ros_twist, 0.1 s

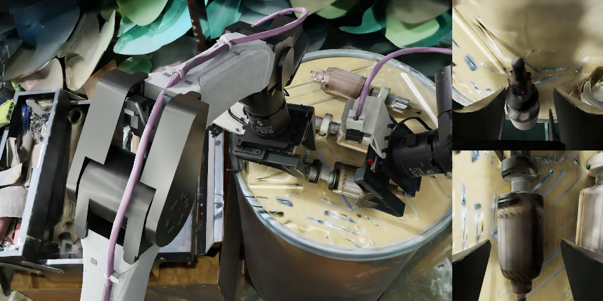R 338 -131 34, 21 68 -70, 95 -30 1, 77. L 373 -35 33, -4 -17 -98, 95 -31 1, 54. Camera -1 7 697, 51 11 -86, 5 -99 -9

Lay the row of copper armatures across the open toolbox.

right_twist: {linear: {x: -0.003, y: 0.001, z: -0.001}, angular: {x: -0.05, y: 0.02, z: -0.01}}
right_gripper: {position: 0.076}
left_twist: {linear: {x: 0.006, y: -0.005, z: 0.002}, angular: {x: 0.00, y: 0.00, z: 0.00}}
left_gripper: {position: 0.053}
